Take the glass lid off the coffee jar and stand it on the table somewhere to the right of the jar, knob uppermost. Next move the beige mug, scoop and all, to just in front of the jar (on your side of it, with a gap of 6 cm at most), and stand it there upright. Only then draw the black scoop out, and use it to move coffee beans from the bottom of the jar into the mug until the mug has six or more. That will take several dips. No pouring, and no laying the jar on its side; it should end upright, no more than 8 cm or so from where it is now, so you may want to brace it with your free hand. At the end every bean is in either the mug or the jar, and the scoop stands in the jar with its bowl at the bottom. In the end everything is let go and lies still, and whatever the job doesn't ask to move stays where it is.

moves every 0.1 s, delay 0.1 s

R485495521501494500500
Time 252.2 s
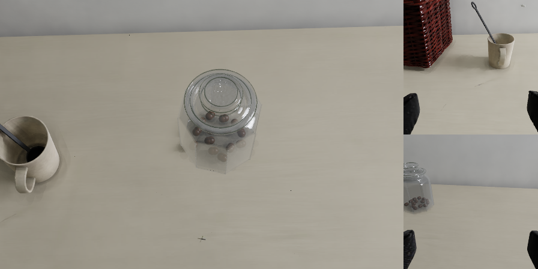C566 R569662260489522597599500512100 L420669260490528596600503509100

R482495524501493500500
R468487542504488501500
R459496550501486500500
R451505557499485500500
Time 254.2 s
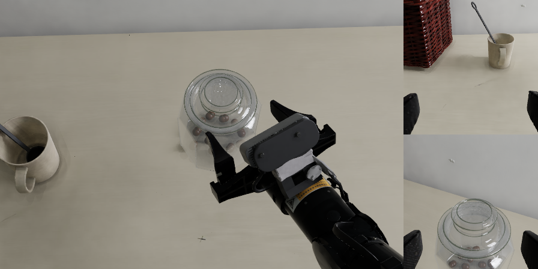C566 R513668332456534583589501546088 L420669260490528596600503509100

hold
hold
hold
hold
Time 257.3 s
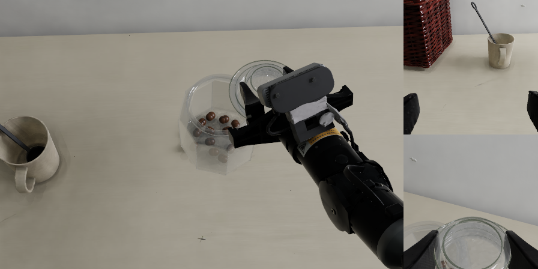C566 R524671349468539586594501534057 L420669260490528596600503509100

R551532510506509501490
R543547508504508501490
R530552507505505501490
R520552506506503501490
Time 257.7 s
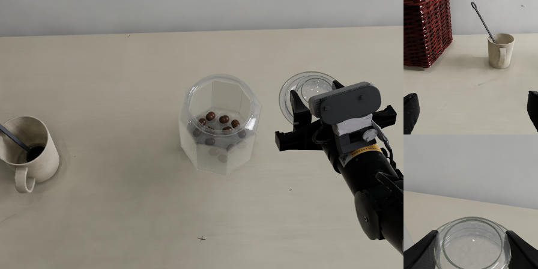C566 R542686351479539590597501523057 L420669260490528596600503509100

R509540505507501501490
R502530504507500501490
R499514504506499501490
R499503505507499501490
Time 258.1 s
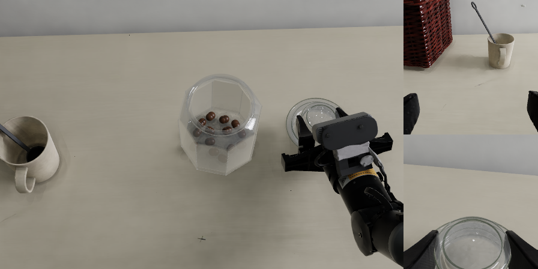C566 R546704351481539590598501520057 L420669260490528596600503509100

R499498505505499501490
R499499503504499501490
R499499502503499500526
R500498501502499500526
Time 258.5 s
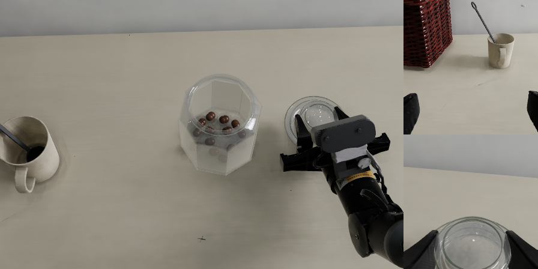C566 R545705352481536591598501520060 L420669260490528596600503509100

R500498501502499500518
R500497501
R500497501
R500498501
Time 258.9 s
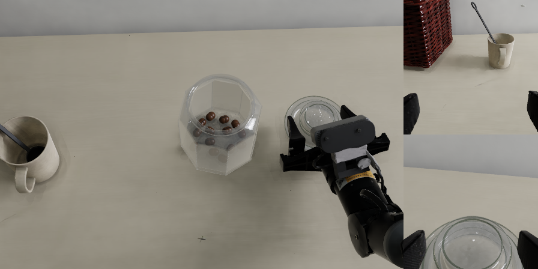C566 R545705352481535592598501521082 L420669260490528596600503509100

R500498501
hold
hold
hold
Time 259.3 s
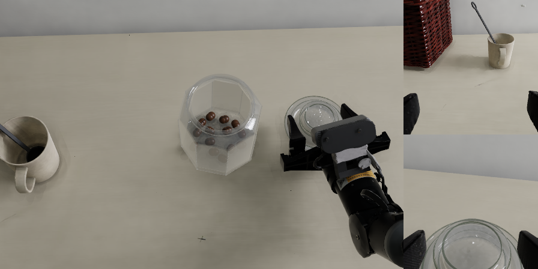C566 R545705353480534592598500521082 L420669260490528596600503509100

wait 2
R503487484 L501504510489502501500
R507473469 L502508520478504502500
R511463457498500500500 L504508540474507505500
R513457455498501500500 L507505556477510507500
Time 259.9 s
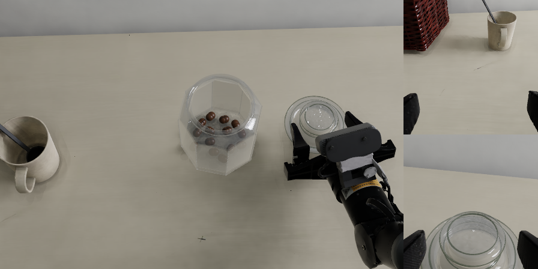C566 R547701347480535591598500522082 L421674263492546588600504507100

R517457453496502499500 L509507569484512507495
R519461449494502499500 L510509575491513506495
R520468451492503499500 L510511577498513503495
R519473454493503499500 L510511578503514500500
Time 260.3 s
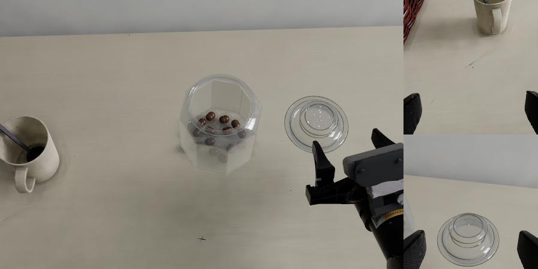C566 R551686332481537591598500520082 L423679282498565576599512493095

R512485470494502499500 L511511578506514495500
R507495483496501499500 L513509579508515491500
R503501493497501500500 L512508572510515489500
R502503495 L511507566511515487500
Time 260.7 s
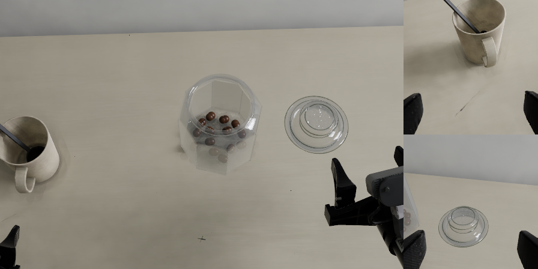C566 R555679324483540590598500518082 L426686307512564576597508478093

R501503495 L508502543509511490500
R501502495 L505496523506506494500
R501502496 L503493509504502498500
R501501498 L501493506
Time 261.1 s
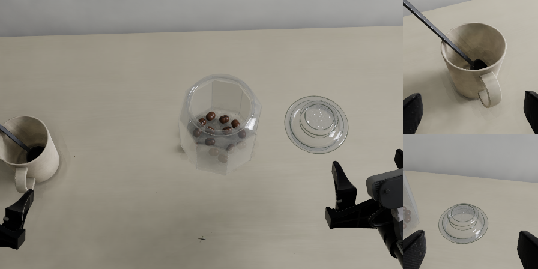C566 R555680323483542589598500518082 L428689319526557578595501468093

L500493505
L500493505
L500494505
L500496503
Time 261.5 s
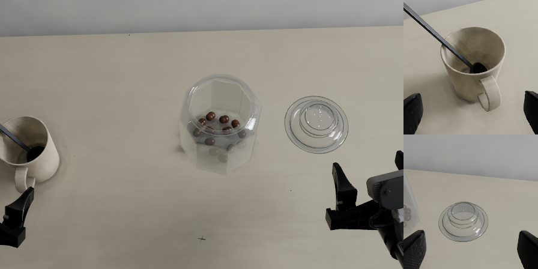C566 R555680322483542589598500518082 L429689319527556579594501467093

L500498502
hold
hold
hold
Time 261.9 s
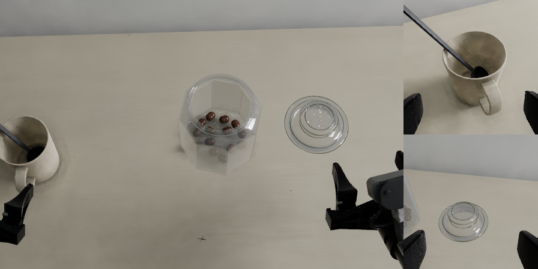C566 R555680322483542589598500518082 L429688320527555579595501468093

hold
L505503510500501500500
L510506521
L512512528
L513517529499501500500
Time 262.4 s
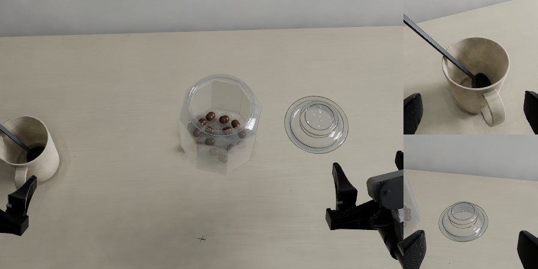C566 R555680322483542589598500518082 L430689325527554580594500467093

L511521528
L510523528
L507518521
L505513514
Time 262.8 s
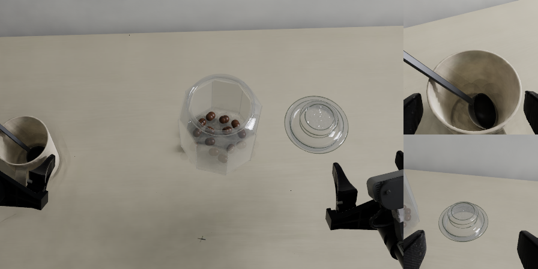C566 R555680322483542589598500518082 L434695334528554579594500466093

L502508506
L501505502
L501504500498500501467
L501503499498500501467
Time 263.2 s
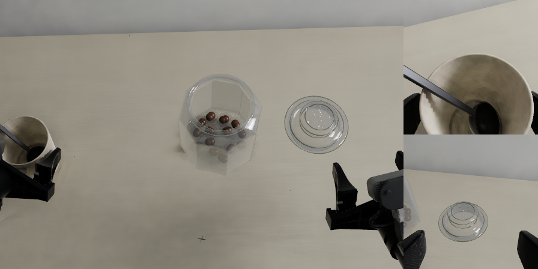C566 R555680322483542589598500518082 L435697337528554579594500467086

L501503499498500501481
L501504498499500501484
L501503498499500500484
L500503498499500500484
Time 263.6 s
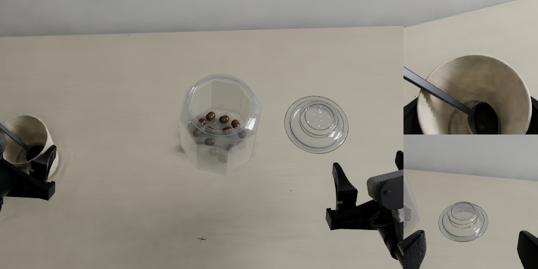C566 R555680322483542589598500518082 L435697338528554579594500467077

L500503498
L500503498
L500503498
L500503498
L500503498
L500502498
L500502498
L500502499
L500502499
L500502499
L500502499
L500502499
L500502499
L500502499
hold
L506492497500499501490
L513483496501498501490
L534480490501497501490
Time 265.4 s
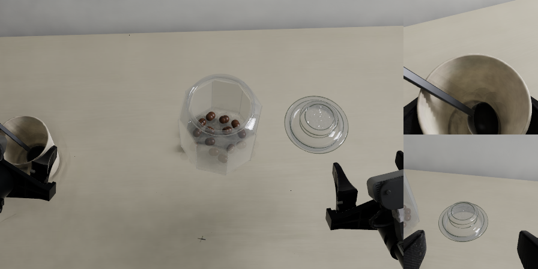C566 R555680322483542589598500518082 L436697337527555579594500467077

L551477488501496500490
L563476488503496499490
L566476489504496498490
L566476490505495497490
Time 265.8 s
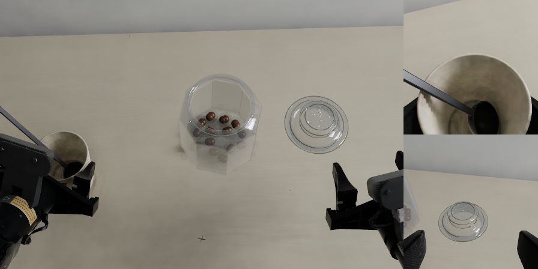C566 R555680322483542589598500518082 L452696330524559577595501469077

L566476490506495496490
L566477490506494496490
L566475492507494496490
L566477494507493497490
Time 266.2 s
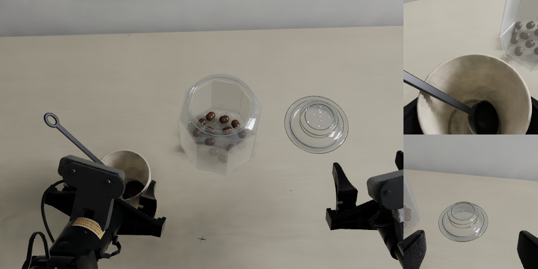C566 R555680322483542589598500518082 L475696322523560577596501471077

L564478495508492497490
L560481496507492497490
L556484496507492497490
L542489499506493497490
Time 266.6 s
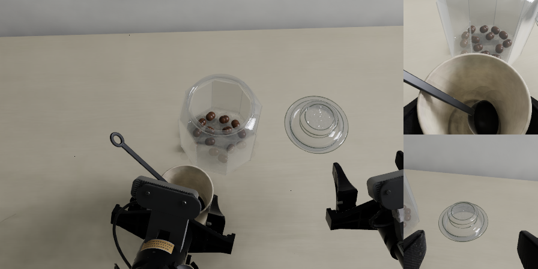C566 R555680322483542589598500518082 L496696317519559579597502475077

L529494502505494497490
L514497505503496498490
L506500506502497498490
L503501505501498498490
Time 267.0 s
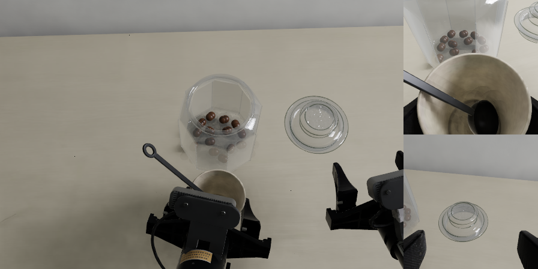C566 R555680322483542589598500518082 L505696316517556581598502479077

L502502504
L502502503501499499514
L502502503501499500514
L502501503501499500510
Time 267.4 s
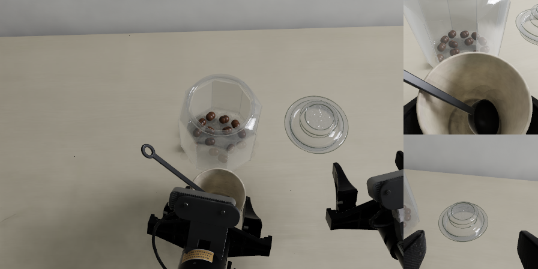C566 R555680322483542589598500518082 L505698316516556582598501481084

L504492504
L504487504503499498500
L504487505503499498500
L503487505503499498500
